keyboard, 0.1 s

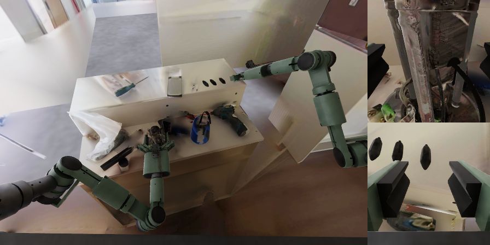R 256 476 727, -38 62 69, 88 0 48, 37. L -120 616 483, -11 2 99, 99 -3 11, 75. Base. Head 0 48. Camera 709, 0 74 67, 100 0 0

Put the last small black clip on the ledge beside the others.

L> d2 r1 s12
